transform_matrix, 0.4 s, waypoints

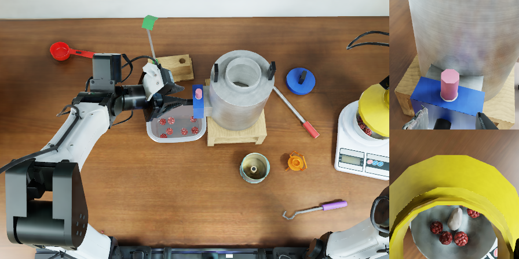R 367 -451 206, 23 -32 -92, -80 -60 1, 69. L 380 79 186, 25 -89 -39, -95 -30 7, 33. Camera 30 33 898, 35 1 -94, 1 -100 -1
right matrix: 0.557 -0.797 0.233 0.367 -0.731 -0.604 -0.319 -0.451 0.395 0.008 -0.919 0.206; gripper: 0.069
left matrix: 0.177 -0.952 0.249 0.380 -0.355 -0.298 -0.886 0.079 0.918 0.068 -0.391 0.186; gripper: 0.033

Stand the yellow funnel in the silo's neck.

right matrix: 0.523 -0.795 0.306 0.370 -0.739 -0.602 -0.303 -0.447 0.425 -0.067 -0.903 0.226; gripper: 0.028
left matrix: 0.260 -0.931 0.254 0.374 -0.310 -0.330 -0.892 0.080 0.915 0.153 -0.374 0.195; gripper: 0.034
